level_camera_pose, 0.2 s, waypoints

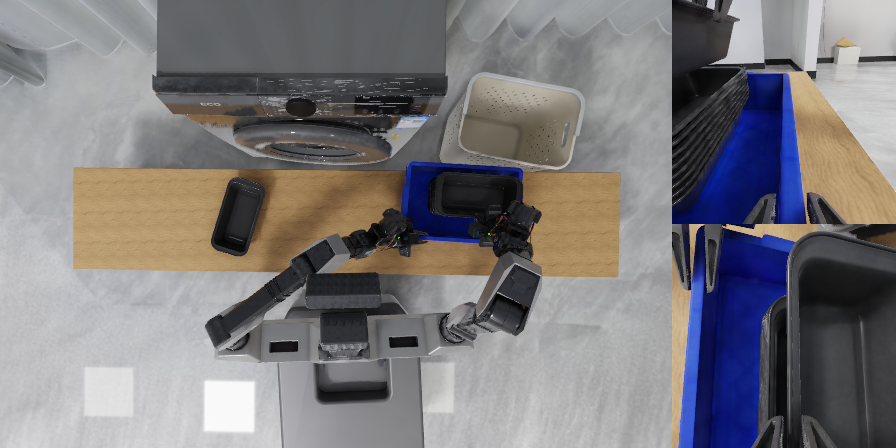R 395 1109 4, -13 93 34, 6 -34 94, 6. L 257 1215 -60, 87 49 -5, -7 1 -100, 13. Camera 1600, -2 100 -1, 100 2 0
R599777251487593534506466594006 L564804235587549495493501400013

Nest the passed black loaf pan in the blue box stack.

R599780251488593534506466594000 L564804234587549494493501400000
